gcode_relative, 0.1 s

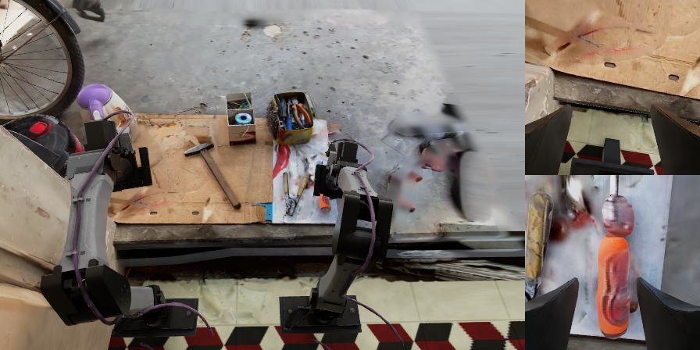R 362 -276 25, 39 11 -92, -7 -99 -15, 56. L 310 288 204, 48 9 -87, 19 -98 0, 76. Camera -105 -46 946, 51 -2 -86, -2 -100 2

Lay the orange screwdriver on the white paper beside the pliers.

T1 G91 G1 X-3.3 Y0.3 Z18.5 A0.1 B0.2 C0.1 S55.9
T2 G91 G1 X0.0 Y0.0 Z0.0 A0.0 B0.0 C0.0 S75.8
